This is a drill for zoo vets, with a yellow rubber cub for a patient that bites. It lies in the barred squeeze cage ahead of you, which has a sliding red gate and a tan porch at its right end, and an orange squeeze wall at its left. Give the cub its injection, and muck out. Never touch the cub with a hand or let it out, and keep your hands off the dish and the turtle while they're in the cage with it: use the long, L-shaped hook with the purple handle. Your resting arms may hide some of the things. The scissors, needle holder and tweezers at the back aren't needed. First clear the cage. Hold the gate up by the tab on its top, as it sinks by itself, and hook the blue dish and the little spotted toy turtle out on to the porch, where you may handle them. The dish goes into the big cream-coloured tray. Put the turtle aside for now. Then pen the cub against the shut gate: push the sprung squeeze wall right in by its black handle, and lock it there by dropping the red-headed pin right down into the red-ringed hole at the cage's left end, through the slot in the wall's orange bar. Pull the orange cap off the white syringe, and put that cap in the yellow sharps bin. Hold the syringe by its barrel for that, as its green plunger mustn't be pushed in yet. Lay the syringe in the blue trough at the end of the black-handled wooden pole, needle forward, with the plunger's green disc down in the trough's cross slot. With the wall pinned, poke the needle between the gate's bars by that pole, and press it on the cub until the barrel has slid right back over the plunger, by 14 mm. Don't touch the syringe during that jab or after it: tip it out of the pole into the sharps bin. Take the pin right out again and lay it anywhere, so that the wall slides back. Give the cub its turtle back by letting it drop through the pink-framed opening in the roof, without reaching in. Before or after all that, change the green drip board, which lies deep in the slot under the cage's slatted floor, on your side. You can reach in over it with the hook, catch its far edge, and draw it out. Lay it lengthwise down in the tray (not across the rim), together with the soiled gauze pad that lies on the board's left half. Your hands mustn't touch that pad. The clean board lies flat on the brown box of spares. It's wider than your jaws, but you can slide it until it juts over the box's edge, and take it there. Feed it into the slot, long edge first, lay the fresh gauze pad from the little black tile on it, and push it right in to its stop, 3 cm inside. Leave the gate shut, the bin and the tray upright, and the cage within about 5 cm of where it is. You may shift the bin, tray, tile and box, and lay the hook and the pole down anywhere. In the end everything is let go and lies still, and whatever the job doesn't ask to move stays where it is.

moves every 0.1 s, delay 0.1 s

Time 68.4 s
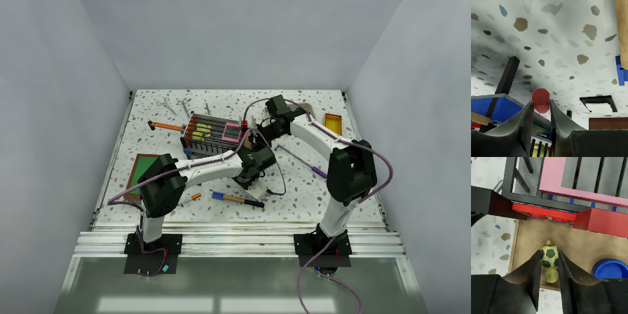C561 R515687366429571502502500600018 L499697345498596527437520425017

L473479501495488479490
L476473505496488475490
L483469510496488472490
L485470511496489472490
L486473513494490472490
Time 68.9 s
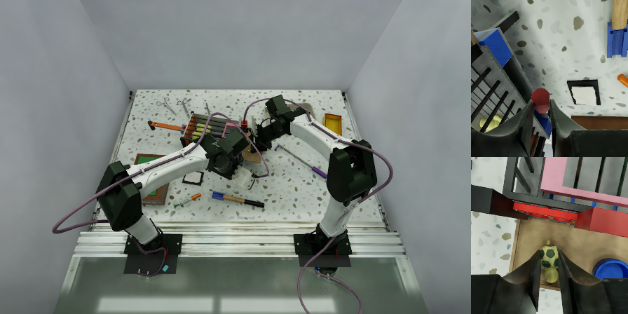C561 R515687365429571501502500600018 L486685347517595525456530415017

L485474514494491473490
L486473516494491472490
L487472517494492472490
L496482511495497479490
L496481512496497479490
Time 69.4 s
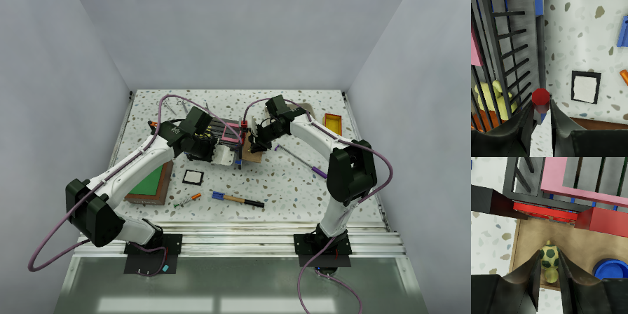C561 R515687365429571501502500600018 L473673353542586527486536408017

L495478514496497477490
L489471519497495473490
L483465525498493471490
L487463526500494470490
L490462528500496469490
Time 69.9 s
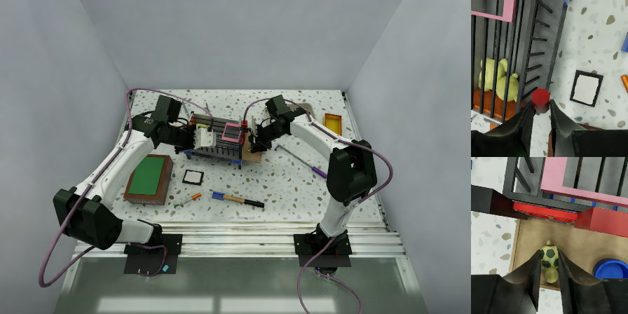C561 R515687365429571501502500600018 L463667359559576529507531405017

L490467530500496469490
L489471534500496468490
L488481538498496468490
L487488542497497468490
L487495544498498469490
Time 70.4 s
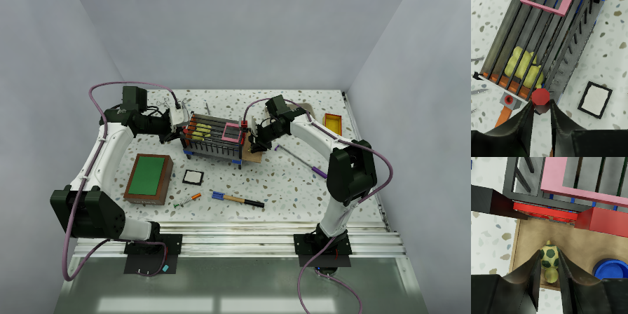C561 R515687365429571501502500600018 L454661367574558535527523406017

L489498543499499471490
L493499537500500475490
L496500531501501478490
L498500526502502482490
L498501523502502484490
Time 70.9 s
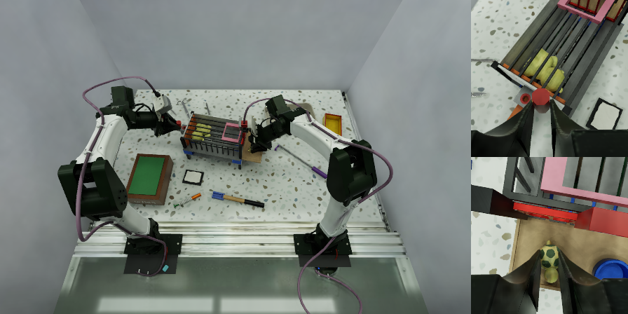C561 R515687365429571501502500600018 L447665379584539538538508408017

L498503519501502486490
L498504516501502488490
L498505514501502489490
L498505513500503490490
L498508512500503491490
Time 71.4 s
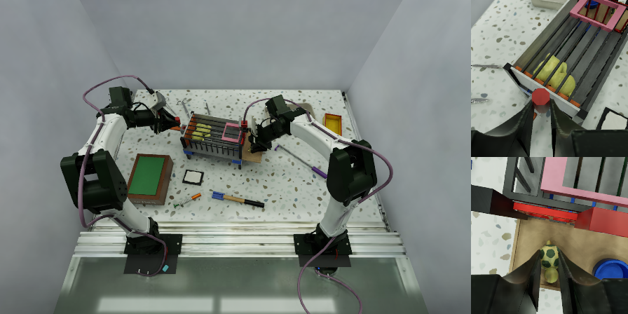C561 R515687365429571501502500600018 L446666384587531539539504408017

L498509511499502491490
L498504511501502492490
L499500509502502493490
L500500507501502494490
L501502506501502494490
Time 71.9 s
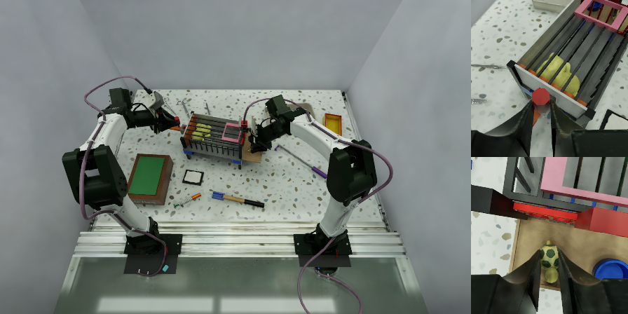C561 R515687365429571501502500600018 L445668385588529538540501408017

L501502506501502495490
L501502506501503495490
L500503504500502496490
L500501503500502497490
L500495502
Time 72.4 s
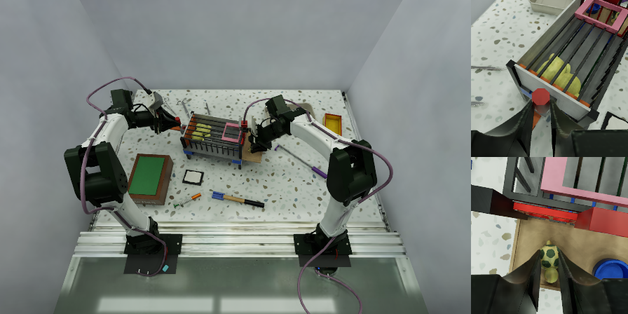C561 R515687365429571501502500600018 L445670386589526537539498408017

L500493502503501500490
L500494502
L500497501
hold
hold
